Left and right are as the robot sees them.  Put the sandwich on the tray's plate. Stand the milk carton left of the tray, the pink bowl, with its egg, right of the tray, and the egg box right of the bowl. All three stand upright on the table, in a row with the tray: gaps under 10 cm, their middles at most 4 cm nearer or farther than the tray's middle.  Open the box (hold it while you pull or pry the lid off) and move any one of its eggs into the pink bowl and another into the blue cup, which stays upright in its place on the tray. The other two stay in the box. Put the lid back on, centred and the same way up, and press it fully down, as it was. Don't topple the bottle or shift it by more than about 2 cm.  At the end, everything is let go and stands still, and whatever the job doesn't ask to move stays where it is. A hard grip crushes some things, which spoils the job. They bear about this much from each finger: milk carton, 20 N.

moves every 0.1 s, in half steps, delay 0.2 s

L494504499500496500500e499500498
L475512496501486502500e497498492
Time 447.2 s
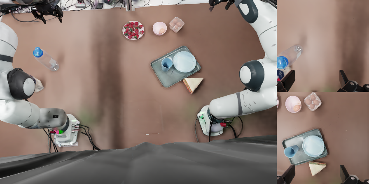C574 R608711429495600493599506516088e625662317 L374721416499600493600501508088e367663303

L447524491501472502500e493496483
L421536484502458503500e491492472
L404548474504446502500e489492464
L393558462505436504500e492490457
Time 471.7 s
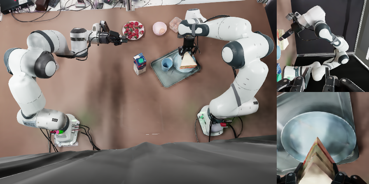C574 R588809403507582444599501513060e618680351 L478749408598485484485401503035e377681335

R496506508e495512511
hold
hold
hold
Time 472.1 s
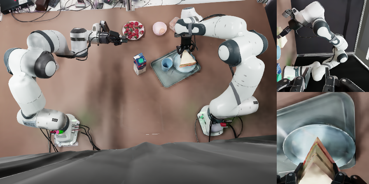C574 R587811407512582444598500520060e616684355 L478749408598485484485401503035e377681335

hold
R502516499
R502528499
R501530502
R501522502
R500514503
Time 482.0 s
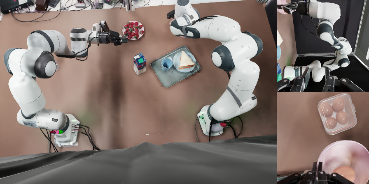C574 R578801451516599506590483540006e608680348 L478749408598485484485401503035e377681335

R623524407501522502495e548456442
R613524397501522502495e543460439
R599524397501522502495e538466439
R586522396502520503495e531470439
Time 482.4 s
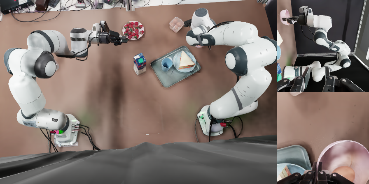C574 R605806433517599503596483524006e619671337 L478749408598485484485401503035e377681335

R571522399502518503495e526476443
R554518409502516503495e518480449
R541516425501512502495e513486459
R525512446501508502495e509490472
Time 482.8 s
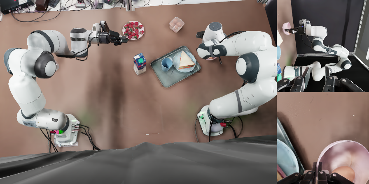C574 R623810411516599501598484509006e625665326 L478749408597485484485401503035e377681335

R514506471e506496484
R506500491e503498493
hold
hold
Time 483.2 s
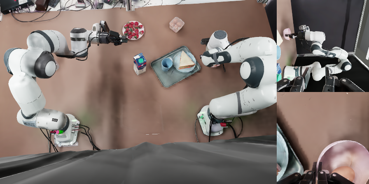C574 R628813401515599500599485504006e627663320 L478749408597485484485401503035e377681335

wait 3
R501514502
R500526500
R500532503
R500520503
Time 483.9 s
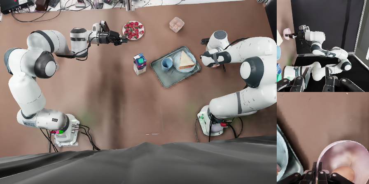C574 R628814401515599501599485504006e627663321 L478749408598485484485401503035e377681335

R502510503
R503512500
R501518502
R501514502
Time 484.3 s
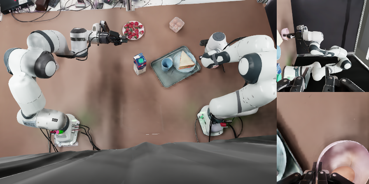C574 R628818401515599501599485504006e627664325 L478749408598485484485401503035e377681335

R501512502
R501512502
R501512502
R501508502500502500515
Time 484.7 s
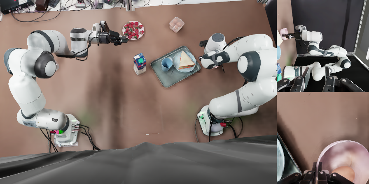C574 R628820401515599501599485504006e627665327 L478749408598485484485401503035e377681335

R501504502500502500515
R501504502500500500513
hold
hold
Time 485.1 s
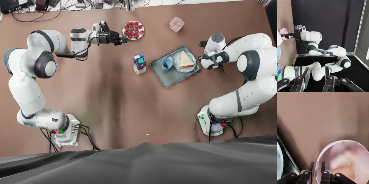C574 R628821401515599501599485503017e627666329 L478749408598485484485401503035e377681335

hold
hold
hold
hold
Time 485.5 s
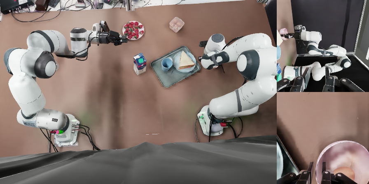C574 R628821401515599501599485503020e626666328 L478749408598485484485401503035e377681335

R497474500
R494450499
R489430512502506506511
R483436524502510513511
R473470546506514523507
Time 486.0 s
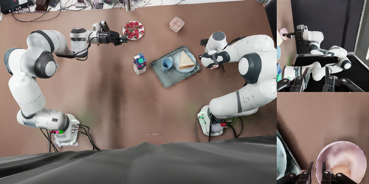C574 R627815402514599502599486502021e626664324 L478749408598485484485401503035e377681335

R464494557508516526500
R473508541505510518500
R473506541505512518500
R466498553509518523500
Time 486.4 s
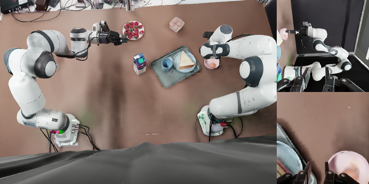C574 R622809412500600506600500492030e626664322 L478749408598485484485401503035e377681335

R472498544507512520500
R473504541507510520500
R467500550509516523500
R470500545507512520500
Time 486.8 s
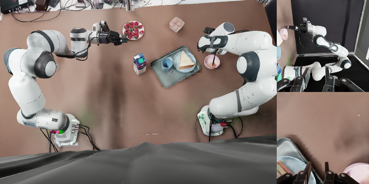C574 R616809421488599511597514482030e626666328 L478749408597485484485401503035e377681335

R470504545507510520500
R468498552509516523500
R470498545508512519500
R472502544507510520500
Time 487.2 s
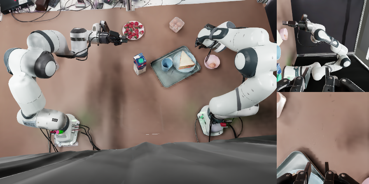C574 R611810429477596517593527475030e626668334 L478749408597485484485401503035e377681335

R466500553509516523500
R473498548509512520500
R473502546508512519500
R466498553509516523500
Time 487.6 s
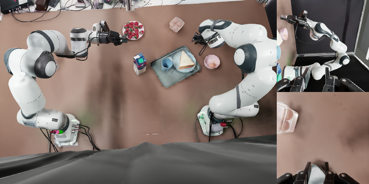C574 R604809441463589527583544467030e627672341 L478749408597485484485401503035e377681335

R473496548508512519500
R473502546508512519500
R467498550509516523500
R470494548511512519500
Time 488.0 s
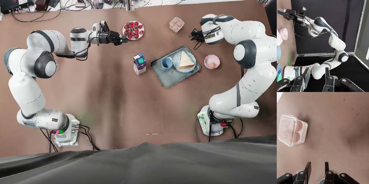C574 R599810451455582535573557461030e630676347 L478749408597485484485401503035e377681335

R480502541509510516500
R476496539507512517500
R474492543507512517500
R482498530506508513500
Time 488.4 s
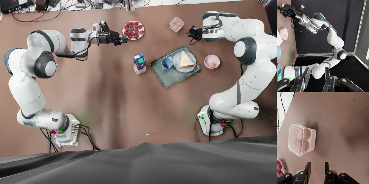C574 R595810458449574543562567459030e632680352 L478749408597485484485401503035e377681335

R486496522505506511500
R488494521504506509500
R488496521503504508500
R487496516503504508500
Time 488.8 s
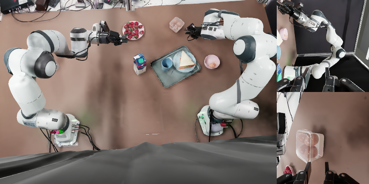C574 R591810465445567550551574457030e634684356 L478749408597485484485401503035e377681335

R490496514505504507500
R490496514503504505500
R490496514502504506500
R492496513502502506500
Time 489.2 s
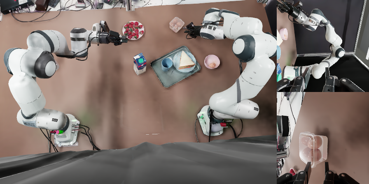C574 R589810468444564553547577457030e634686358 L478749408597485484485401503035e377681335

R495494506
R497494502
R498494501
R498494501
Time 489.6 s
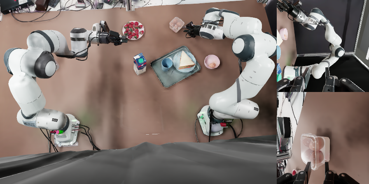C574 R588810470443562554545578457030e634687359 L478749408597485484485401503035e377681335

R498494501
R498496501
hold
hold
hold
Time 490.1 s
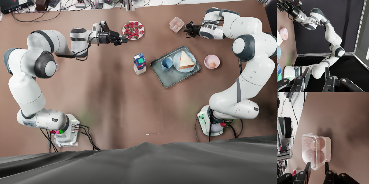C574 R588809470443562554544579457030e635688359 L478749408597485484485401503035e377681335

R490512510
R481524515
R483526517
R488518518
R489508520
R487510516
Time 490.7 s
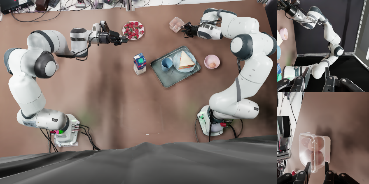C574 R584813473442561554544579457030e634691362 L478749408597485484485401503035e377681335

R488514511
R492508510
R494504512
R491504511
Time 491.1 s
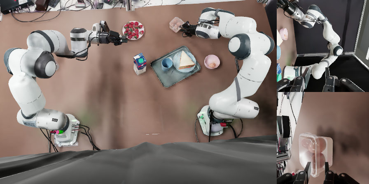C574 R582815475442561554544579458030e633693364 L478749408597485484485401503035e377681335

R489504512
R494502509
R499504506499500498470
R501504502499500498470
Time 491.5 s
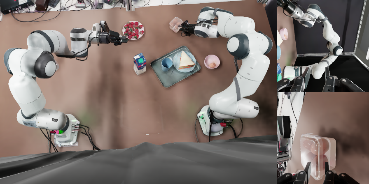C574 R580815477442561554544579458030e632695365 L478749408597485484485401503035e377681335

R500504503499500498473
R500502503500500500483
R498504501500500500485
R498504501500500500486
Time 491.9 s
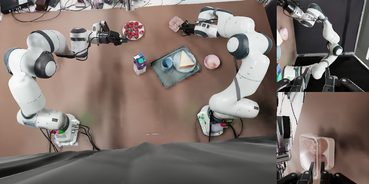C574 R580815477443561554544579458015e632695365 L478749408597485484485401503035e377681335

R498504501499500498487
R498504501499500498487
R500504500
R500506500500500500489
R502506499500500500490
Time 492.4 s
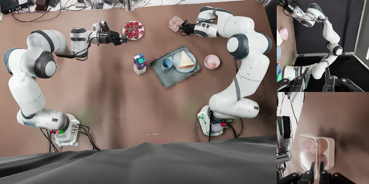C574 R580814478443562554544579457011e632695365 L478749408597485484485401503035e377681335

R502506499500500500490
R502506499500500500490
R502506499
R502506499
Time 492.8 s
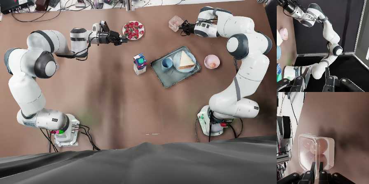C574 R580814478443561554544579458010e631695365 L478749408597485484485401503035e377681335

R502506499
R502506499495500493490
R502506499490500490490
R502506499487500485490
R502506499488500486490
R500506497493500493490
R500506497
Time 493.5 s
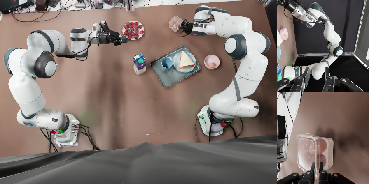C574 R580814478446567551549574454010e629694365 L478749408597485484485401503035e377681335

R500498497
R500492497
R500482497
R500474497
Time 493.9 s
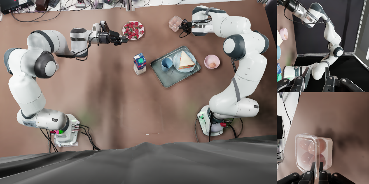C574 R580814478448570549551571452010e627694365 L478749408597485484485401503035e377681335

R500462497
R500458497
R500472497
R500490497
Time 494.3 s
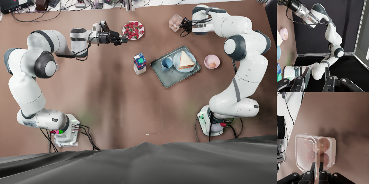C574 R580809478449570549551571452010e627691363 L478749408597485484485401503035e377681335

hold
hold
R500492503
R498492501
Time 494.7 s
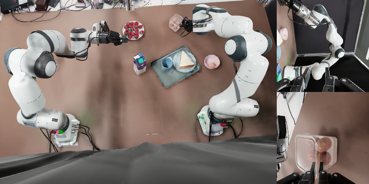C574 R580808477449571549551571451010e627689361 L478749408597485484485401503035e377681335

R500494500
hold
hold
hold
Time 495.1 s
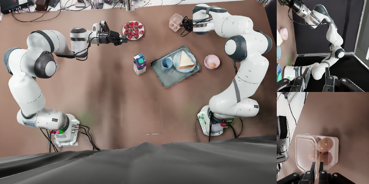C574 R580807478448570549551571452010e627689361 L478749408597485484485401503035e377681335

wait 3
R485488496501496502491e495494493
R442454480502490503491e483474475
R386408452505480504491e465448449
R340372417504472502491e450428418
R320358382502468503491e451420395
R324358349501464504491e461424378
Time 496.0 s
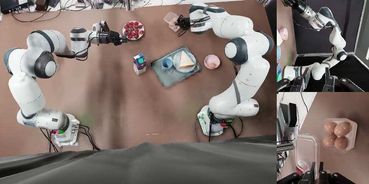C574 R568797473442568546553574458010e623684356 L478749408597485484485401503035e377681335

R340368326500462503491e473432367
R363380315500464500491e487444363
R392402317500470497491e500458371
R423428337499474496491e511472390
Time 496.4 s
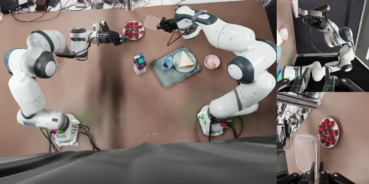C574 R526763438429565527561576477010e615667328 L478749408597485484485401503035e377681335

R453454377498480497491e514484419
R479476434499490498491e508494455
R496492481e502498486
R498500501
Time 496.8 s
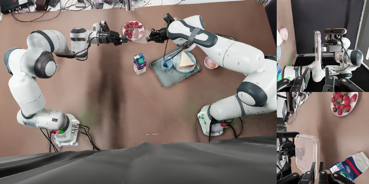C574 R510749406427567514566575488010e616661307 L478749408597485484485401503035e377681335

R498500504
R497500502
R497500502
R498500504
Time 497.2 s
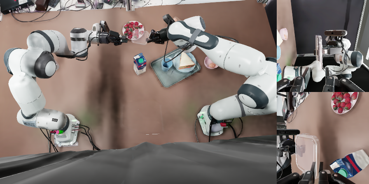C574 R510748405427567513566575488010e617661305 L478749408597485484485401503035e377681335

R497500502
hold
hold
hold
hold
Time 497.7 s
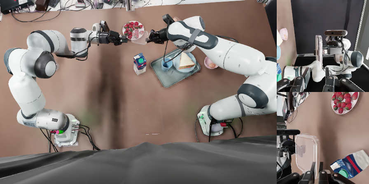C574 R510748405427567513566575488010e617661306 L478749408597485484485401503035e378681334

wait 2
L517492500501502504500
L536484499501502509500
L548482498501502509500
L540490494
L526498499
L520500501500500503500
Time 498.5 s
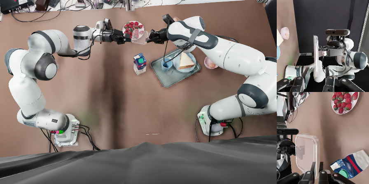C574 R510748405427567513566575488010e617661306 L485746407598489482489401502035e380680333

L514498502
L513500501
L510500498
L517502496
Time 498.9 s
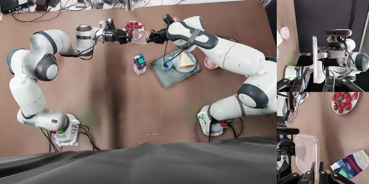C574 R510748405427567513566575488010e617661306 L489745407598490482491400502035e381680332

L519500499
L516500501
L511500502
L508502501500498500465
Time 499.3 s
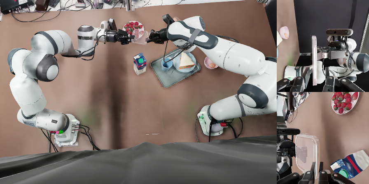C574 R510748405427567513566575488010e617661306 L491745406598491482491400502035e382680332

L504502502500498500465
L503502500500500500468
L500502500500500500478
L502498499500500497488
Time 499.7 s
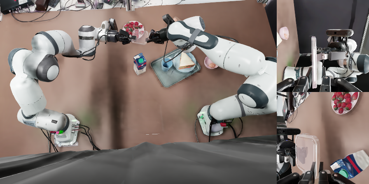C574 R510748405427566513565575488010e617661306 L493745406598491482491400502017e382680332

L502496499500500497491
L502496499499500498491
L502494499499500498491
L500494500
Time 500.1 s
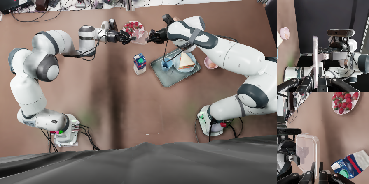C574 R510748405426566513565575488010e617661306 L492746406598491482491400502009e382680332

L500494500
L500496500
L500496500
hold
R502504499
R502504499
R502504499
R502506499
R502506499499500498515
R502504499499500498515
R515502497499500498506
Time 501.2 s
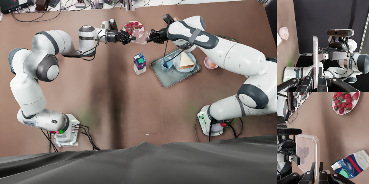C574 R510748405426566514565575488010e617661305 L493745406598490482490400502009e382680332

R525496494 L503506500
R542466490500500500494 L504508499
R554442494 L495510506
R534426493 L491512504
